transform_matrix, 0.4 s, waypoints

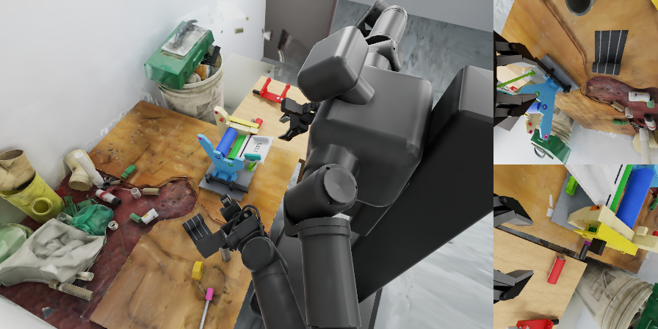R 233 -255 112, 64 3 -76, 34 -91 25, 70. L 246 162 178, 54 -56 -63, 66 -19 73, 44. Camera -1 540 1028, 25 -52 -82, -90 -44 0
right matrix: 0.687 0.338 0.643 0.233 0.420 -0.907 0.028 -0.255 0.593 0.251 -0.765 0.112; gripper: 0.070
left matrix: 0.529 0.656 0.538 0.246 0.806 -0.191 -0.560 0.162 -0.265 0.730 -0.630 0.178; gripper: 0.044

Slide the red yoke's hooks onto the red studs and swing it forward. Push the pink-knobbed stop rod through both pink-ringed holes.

right matrix: 0.895 0.236 0.379 0.273 0.320 -0.930 -0.178 -0.345 0.310 0.281 -0.908 0.100
left matrix: 0.261 0.860 0.438 0.279 0.954 -0.160 -0.256 0.235 -0.150 0.484 -0.862 0.167
